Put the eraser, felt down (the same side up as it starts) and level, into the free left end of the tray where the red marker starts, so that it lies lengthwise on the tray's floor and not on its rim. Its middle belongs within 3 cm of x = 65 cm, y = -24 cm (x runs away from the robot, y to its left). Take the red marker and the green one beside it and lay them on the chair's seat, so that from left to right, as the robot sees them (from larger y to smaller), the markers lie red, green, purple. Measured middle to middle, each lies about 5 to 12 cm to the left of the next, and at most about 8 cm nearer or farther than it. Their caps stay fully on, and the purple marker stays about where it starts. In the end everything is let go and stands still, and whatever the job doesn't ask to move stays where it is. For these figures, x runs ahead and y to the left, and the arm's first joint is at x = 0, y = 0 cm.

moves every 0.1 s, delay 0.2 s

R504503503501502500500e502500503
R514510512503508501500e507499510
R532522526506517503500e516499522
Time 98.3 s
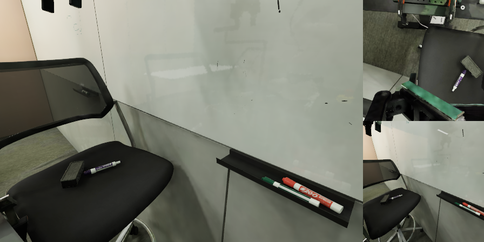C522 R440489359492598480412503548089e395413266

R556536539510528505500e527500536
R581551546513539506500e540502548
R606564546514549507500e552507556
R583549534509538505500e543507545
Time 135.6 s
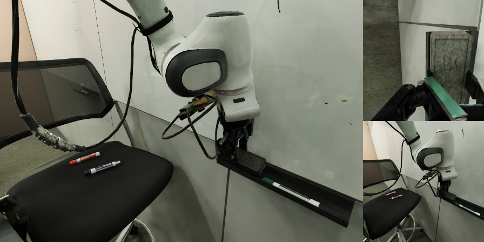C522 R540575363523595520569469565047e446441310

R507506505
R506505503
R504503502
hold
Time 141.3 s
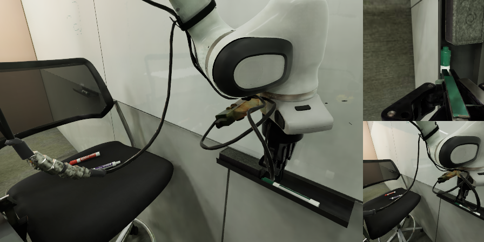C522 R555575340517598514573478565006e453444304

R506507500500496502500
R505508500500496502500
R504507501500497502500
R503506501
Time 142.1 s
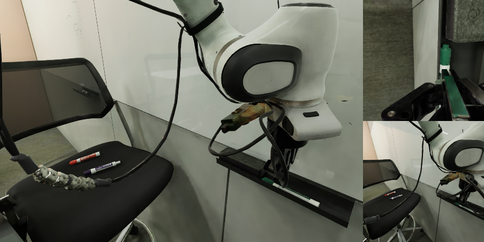C522 R557577340515598514571480567006e456447304

R498499500
R498499499
R498499499
R498499499
R498499499
R498499499
R498499499
R498499499
R498499499
R498499499
R498499499
R498499499
R498498499
R499498500
R499498500
hold
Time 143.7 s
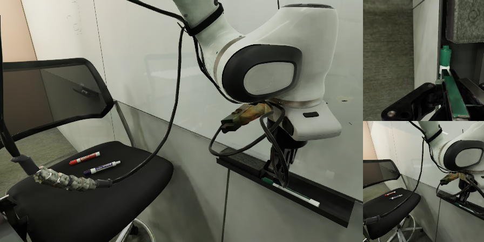C522 R557577340514598514571480567006e456447304

hold
hold
hold
hold
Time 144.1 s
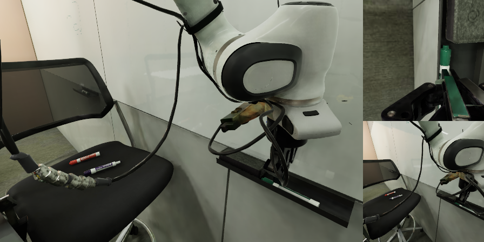C522 R557577340514598514571480567006e455446304

R501502501
R501503501
R501505500
R501506500
R502507500
R503509501
R504510501
R505511501
R509511500
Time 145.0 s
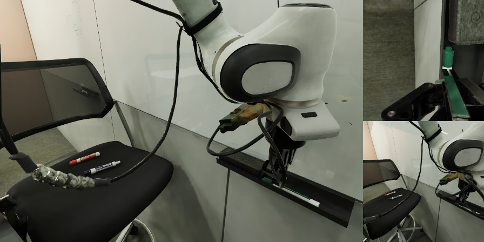C522 R556578340514598514572480567006e455446304

R513512498
R518511499
R523511500
R527510501
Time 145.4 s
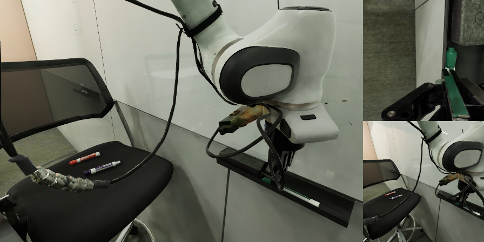C522 R556579339513598514572481567006e456447304

R528511502
R526512500
R523513498
R520513497500499500517
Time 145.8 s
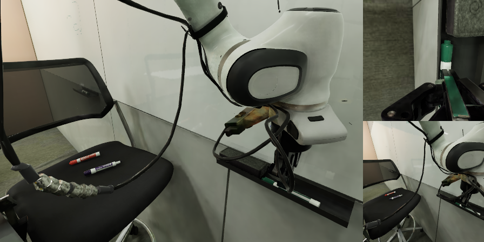C522 R560579339515598514572479566006e457449304

R519514496500499500517
R519515497500499500514
R519514498500498501505
R517514498
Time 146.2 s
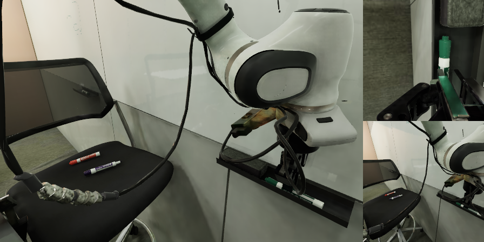C522 R563579338516598514572479566024e459450304

R516515497
R515516497
R514517497
R513518497
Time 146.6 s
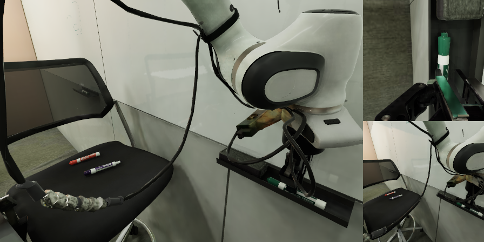C522 R565580337515598514573479565024e460452304

R512518497
R511516497
R509515497
R508514498
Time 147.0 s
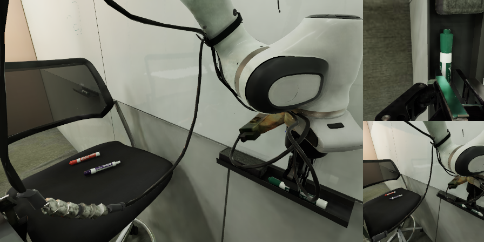C522 R567581337515598514573479565023e461454304

R508513498
R500500500500500500500
hold
hold
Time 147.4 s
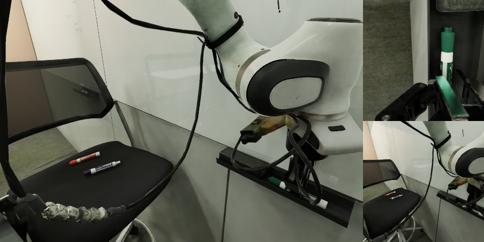C522 R567582337515598513573480566023e462454304

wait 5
R500502500
R500504500
R500504500500500500476
R500504500500500500476
R500504500500500500479
R500504500500500500483
R500504500500500500483
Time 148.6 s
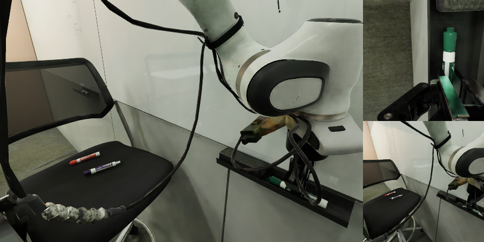C522 R567582337515598513573480566017e461454304

R500504500500500500483
R500503500
R500503500
R500503500
R500503500
R500503500
R500503500
R500503500
R500503500
R500503500
R500503500
R500503500
R500503500
R498492498
R496480496
R489468497500498500490
R482456499500497500490
R469456507499494500490
R459459513499491501490
R451469517498488501490
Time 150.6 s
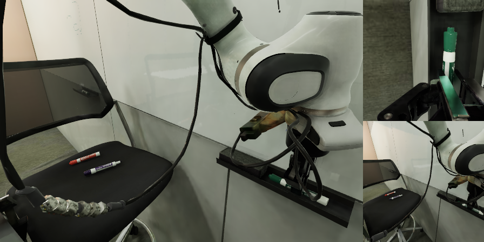C522 R564576338516598514571479567017e458450304

R448477518497487501490
R449481518497487500490
R451483518497487500490
R454482519498487499490
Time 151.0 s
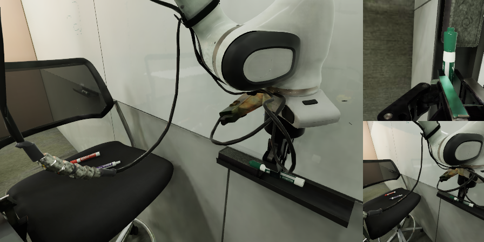C522 R550573345512598513564482575017e452443305

R456482519498487498490
R456482520499487497490
R456483521499486497490
R456484521499486497490
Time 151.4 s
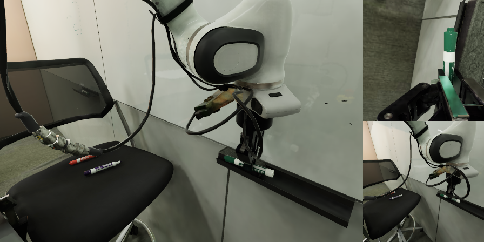C522 R537573352509599512555485582017e446439306

R456485521499486497490
R457486521499486497490
R457487521499486497490
R458488521499486497490
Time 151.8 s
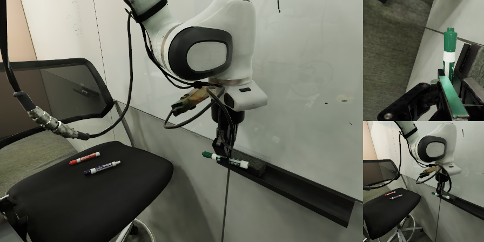C522 R526573358507599511546487588017e441436308

R458489521500487497490
R459491521500487497490
R459492520500487497490
R459493520500486497490
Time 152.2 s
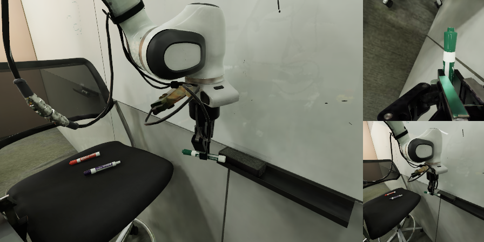C522 R513575365505599510535489593017e437434309

R459494521500486497490
R460494521500486497490
R460495521500486497490
R461495521500487497490
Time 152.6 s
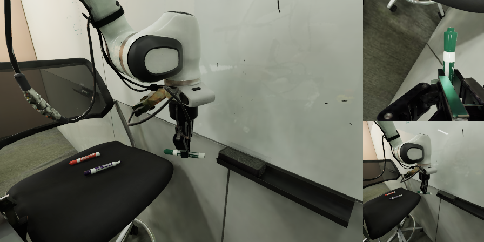C522 R500578371504600509524491597017e433433311

R461496522500487497490
R461496522500487498490
R461497523501487498490
R462498524501488498490
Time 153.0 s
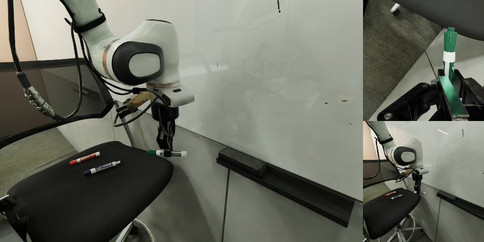C522 R485581378502600507510493599017e429433314

R462499524501488497490
R463501524500487497490
R462502525500488497490
R463503526500488497490
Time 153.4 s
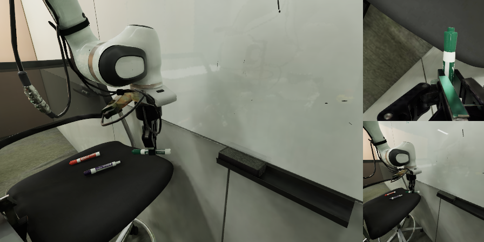C522 R473583384501600506497494600017e426434317

R463504527501489498490
R463504528501489498490
R464505529501489498490
R464505530501489498490
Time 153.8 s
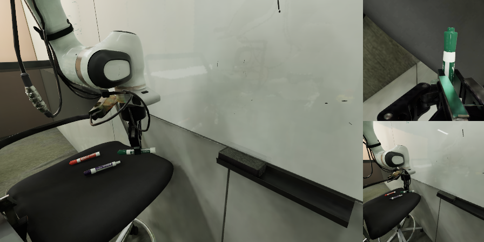C522 R461586388500600504486496599017e422435320

R465505532501489498490
R465505534501489498490
R465505534501489498490
R464505534501489498490
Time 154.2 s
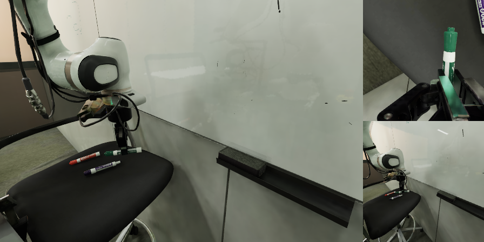C522 R449589394499600503474497597017e419437323

R463505534500489498490
R463505533500489498490
R463505533500489499490
R463507532499490499490
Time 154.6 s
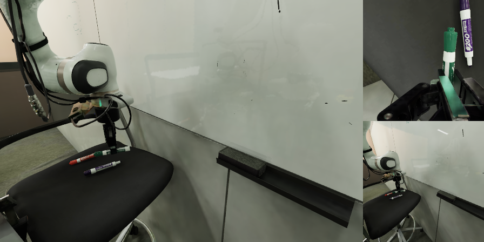C522 R436593401500600502463498593017e415440328

R463508531499490499490
R465512531499491499490
R466516530499491499490
R469522529499493499490
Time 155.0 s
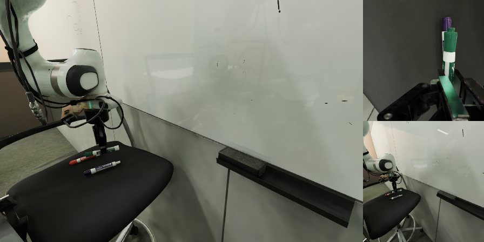C522 R424597407499600501453499588017e411445333

R474525528499494499490
R483519523499496499490
R488518521
R492515519
